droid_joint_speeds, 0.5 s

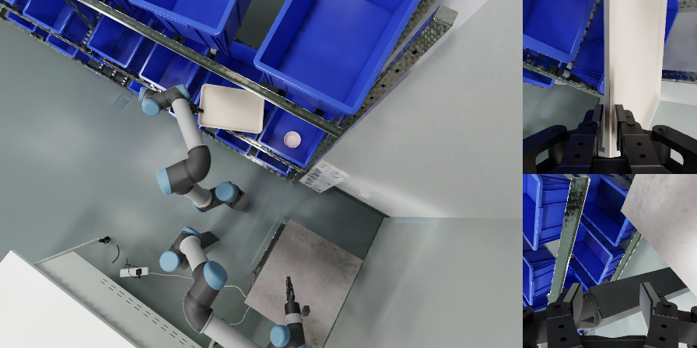R joints -176 -52 56 -53 -50 -54, 583 79 261, -55 61 -57, 38 -43 -82, 47. L joints -29 -79 83 -58 -139 44, -377 519 363, 70 48 -53, 44 29 85, 10. Camera 256 268 1509, -11 15 -98, 79 61 0

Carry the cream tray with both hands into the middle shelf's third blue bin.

[0.00, 0.00, 0.00, 0.00, 0.00, 0.00, 0.45, 0.22, 0.27, -0.16, -0.91, -0.18, -0.98, 1.00]
